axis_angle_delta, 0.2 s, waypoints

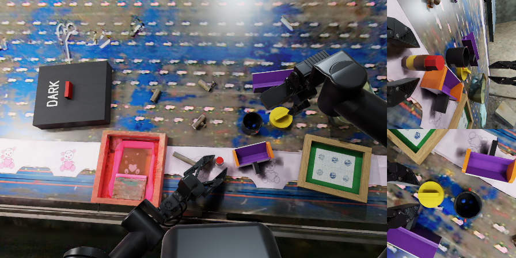R 501 -232 130, 1 -1 -100, 87 49 0, 34. L 322 -6 15, 66 -65 -38, -70 -71 -1, 57. Camera 153 -3 1015, 28 9 -95, 4 -100 -8

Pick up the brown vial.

right position: 0.0 0.0 0.0; rotation: -0.28 -0.44 0.85 0.1; gripper: 3.6
left rotation: 0.13 0.56 -0.82 0.2; gripper: 5.3
